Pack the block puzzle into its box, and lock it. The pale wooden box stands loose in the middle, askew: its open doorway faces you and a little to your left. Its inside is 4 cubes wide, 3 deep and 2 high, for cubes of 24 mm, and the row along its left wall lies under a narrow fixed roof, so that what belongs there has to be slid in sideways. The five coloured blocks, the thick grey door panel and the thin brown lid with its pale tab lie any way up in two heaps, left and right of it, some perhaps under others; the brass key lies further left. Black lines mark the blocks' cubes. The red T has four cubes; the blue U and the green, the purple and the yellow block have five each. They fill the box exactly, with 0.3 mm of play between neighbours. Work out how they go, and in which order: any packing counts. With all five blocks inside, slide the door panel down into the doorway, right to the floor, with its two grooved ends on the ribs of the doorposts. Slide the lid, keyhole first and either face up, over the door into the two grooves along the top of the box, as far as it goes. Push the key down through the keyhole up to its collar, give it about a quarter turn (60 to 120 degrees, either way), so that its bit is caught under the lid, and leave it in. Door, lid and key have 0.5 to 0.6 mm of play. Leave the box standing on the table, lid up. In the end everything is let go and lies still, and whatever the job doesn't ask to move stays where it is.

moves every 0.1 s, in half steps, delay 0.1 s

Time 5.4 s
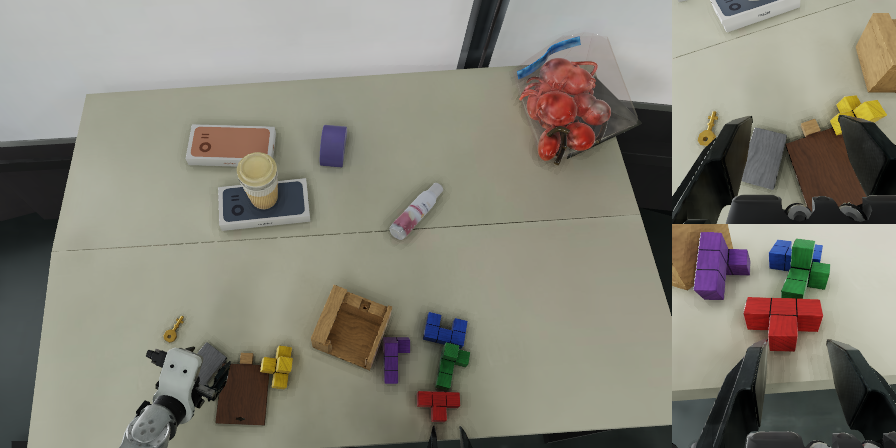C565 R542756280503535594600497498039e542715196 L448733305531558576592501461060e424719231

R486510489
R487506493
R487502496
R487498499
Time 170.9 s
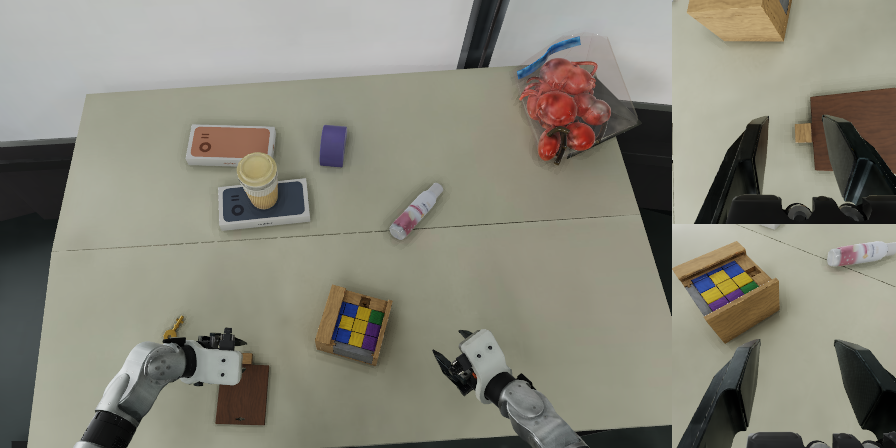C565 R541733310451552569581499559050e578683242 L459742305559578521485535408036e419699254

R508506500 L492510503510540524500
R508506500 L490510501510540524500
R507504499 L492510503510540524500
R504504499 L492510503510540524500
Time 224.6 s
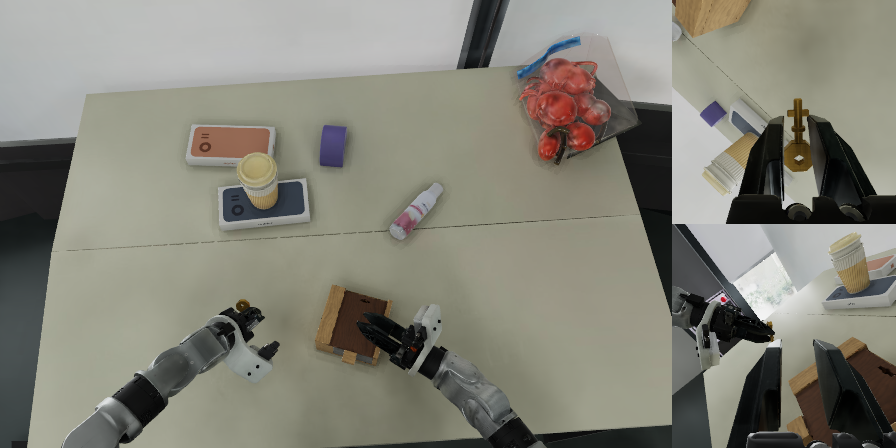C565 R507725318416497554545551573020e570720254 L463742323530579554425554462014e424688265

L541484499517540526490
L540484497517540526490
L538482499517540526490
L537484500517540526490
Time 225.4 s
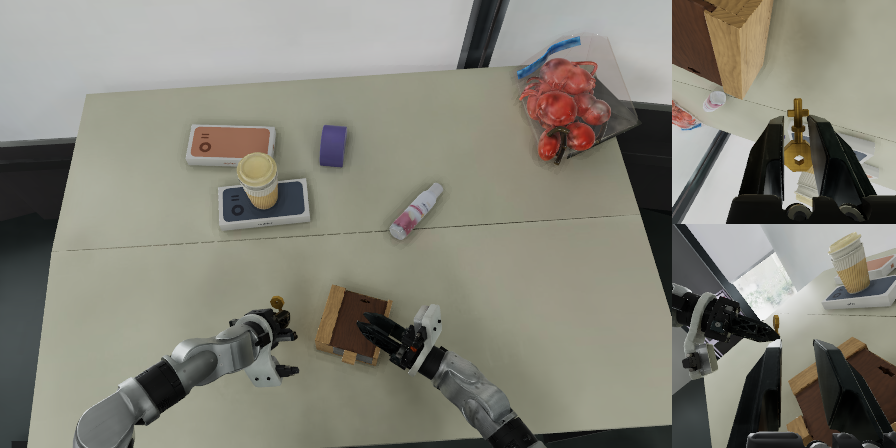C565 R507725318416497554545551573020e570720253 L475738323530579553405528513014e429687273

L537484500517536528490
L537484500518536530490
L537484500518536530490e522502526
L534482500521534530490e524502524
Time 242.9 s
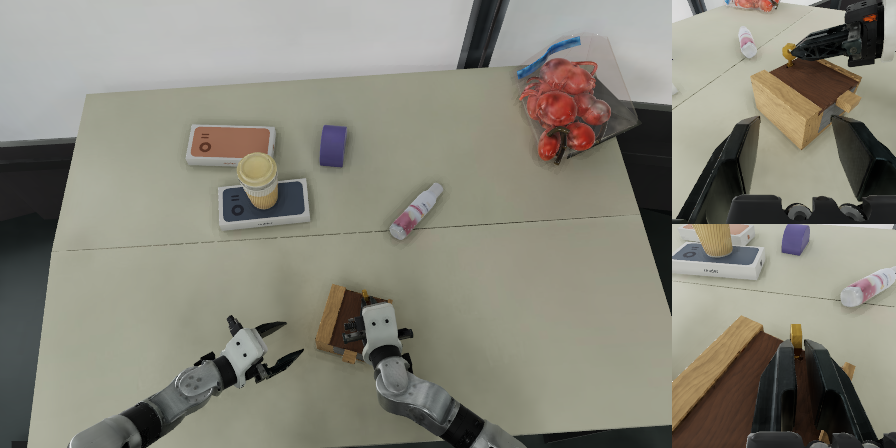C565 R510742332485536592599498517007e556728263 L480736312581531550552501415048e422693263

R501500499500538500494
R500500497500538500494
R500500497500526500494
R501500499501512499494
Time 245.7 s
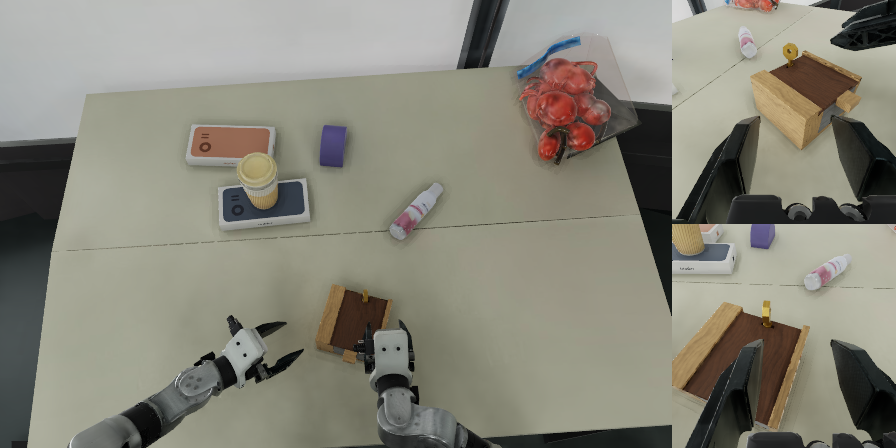C565 R520736318491541591599494513049e563726254 L480736312581531550552501415048e422693263

R555492476489458503500
R557490478490460504500
R537488489496474504500
R535482496497480503500
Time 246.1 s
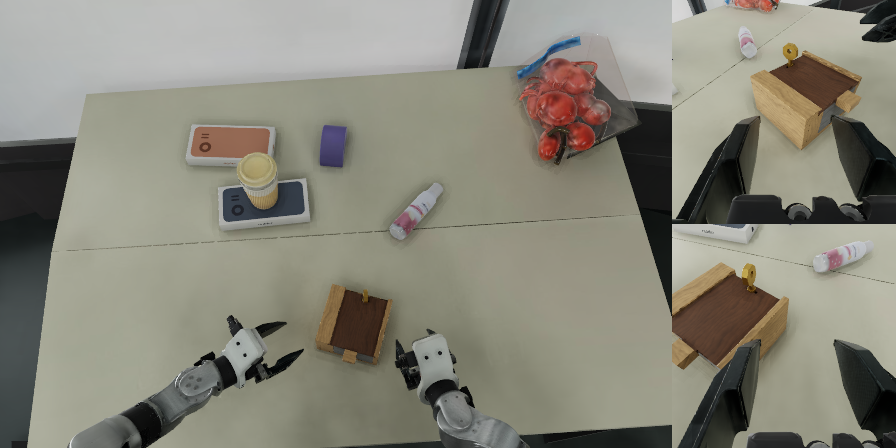C565 R530736313471549582593495536049e576713243 L480736312581531550552501415048e422693263

R538486496497480503500
R551494492493480499500
R534488500499486501500
R530486504501490499500
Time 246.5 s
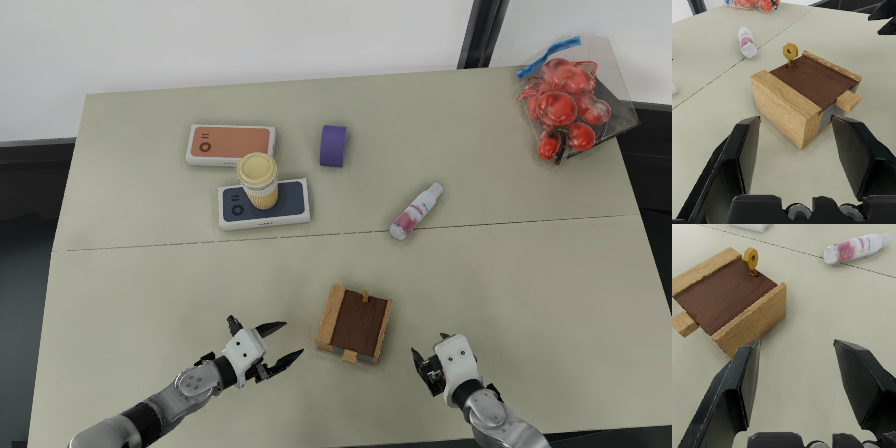C565 R535736311458551575587499549049e579704238 L480736312581531550552501415048e422693263

R530490502501492499500
R534494500500492497500
R530492502500494497500
R527490504500494497500
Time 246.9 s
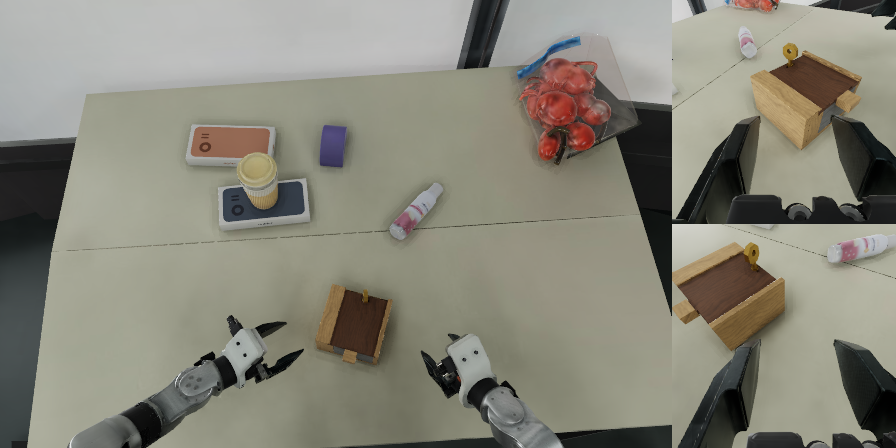C565 R538736310454552572585500553049e580702236 L480736312581531550552501415048e422693263

R527492502500494497500
R527494502500494497500
R524494502
R517492506
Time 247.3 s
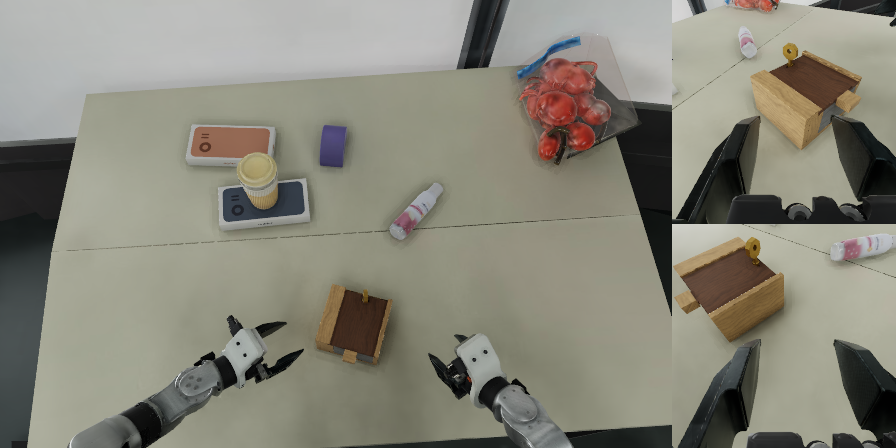C565 R541735309451553569582500558049e580700235 L480736312581531550552501415048e422693263

R514494506
R513496507
R513494507
R511494506
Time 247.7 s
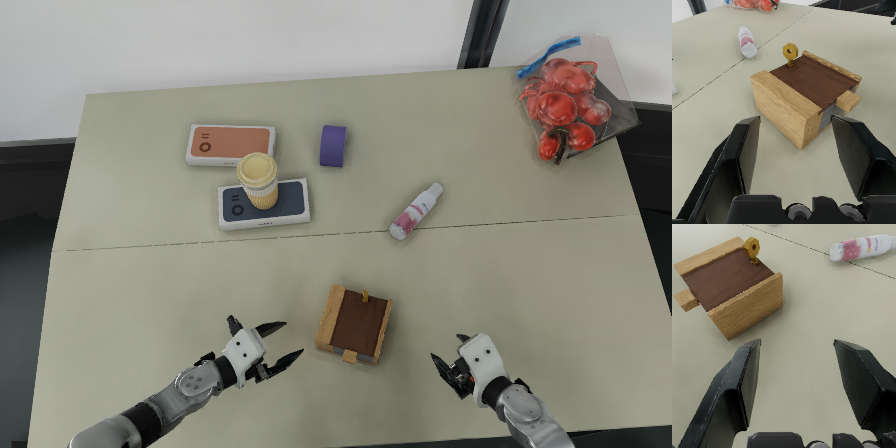C565 R541735309451553570582500558049e580700235 L480736312581531550552501415048e422693263

R507496504
R504498501
hold
hold
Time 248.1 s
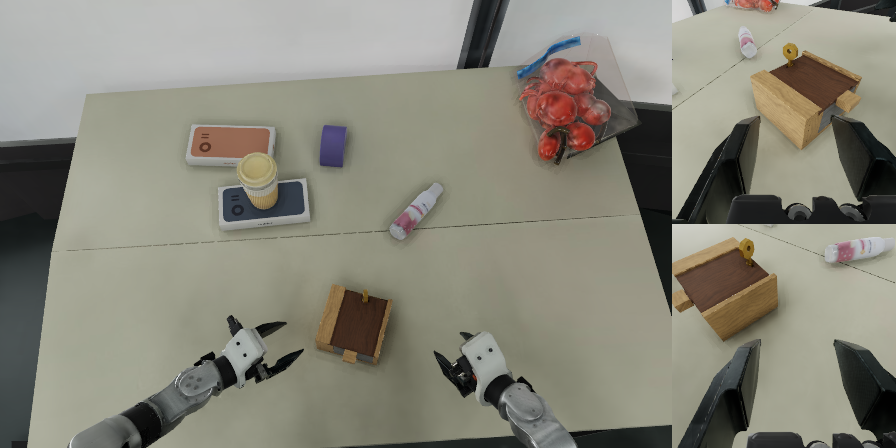C565 R542735310452553570582498557049e580699235 L480736312581531550552501415048e422693263

hold
hold
hold
hold
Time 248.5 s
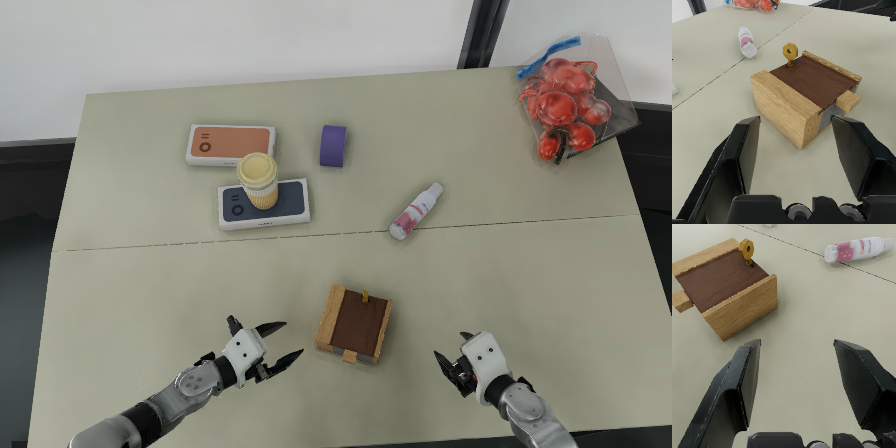C565 R542735310452553570582499557049e580699235 L480736312581531550552501415048e422693263

hold
hold
hold
hold
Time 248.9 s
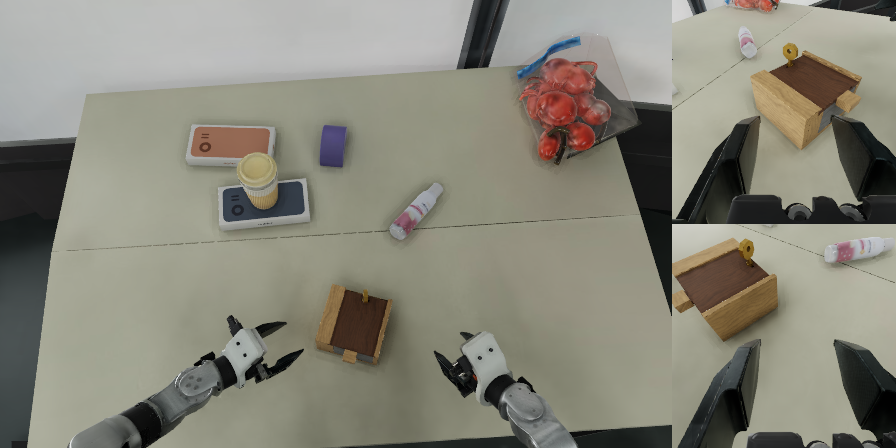C565 R542735310452553570582499557049e580699235 L480736312581531550552501415048e422693263

hold
hold
hold
hold
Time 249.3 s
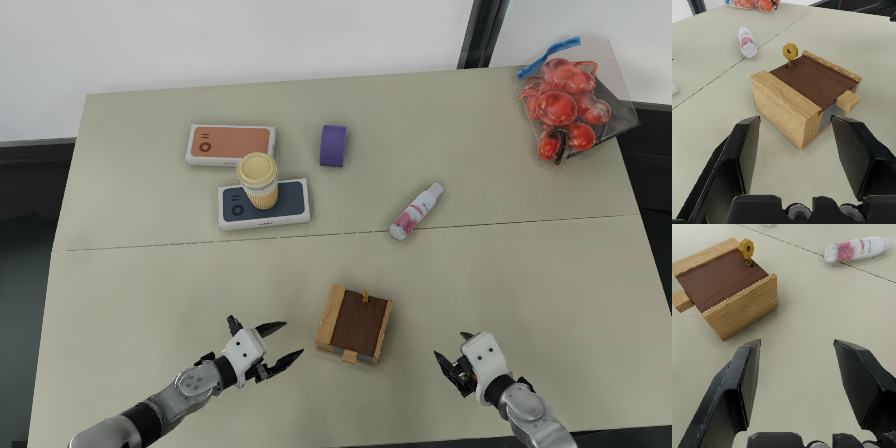C565 R542735310452553570582499557049e580699235 L480736312581531550552501415048e422693263

hold
hold
hold
hold
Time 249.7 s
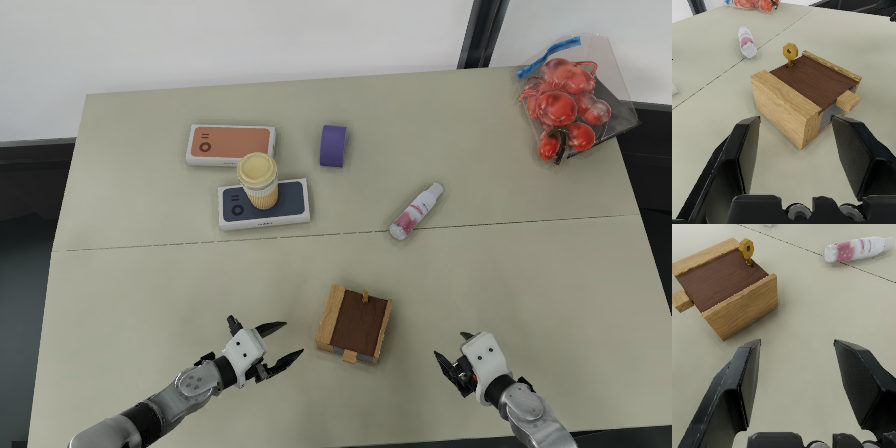C565 R542735310452553570582499557049e580699235 L480736312581531550552501415048e422693263

done
